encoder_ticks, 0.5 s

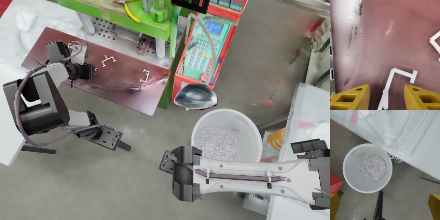R joints -72 77 97 -83 -5 -11, 101 -464 306, 23 -41 -89, -86 -51 1, 94. L joints 41 80 30 -13 14 24, 240 359 23, 48 11 -87, 23 -97 0, 33. Camera -20 -116 827, 25 10 -96, 36 -93 0
1232,2927,3150,1108,1997,1924,94,2512,2962,2392,1894,2205,2325,33

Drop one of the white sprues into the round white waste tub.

1232,2927,3150,1108,1997,1924,94,2508,2971,2393,1898,2200,2319,34
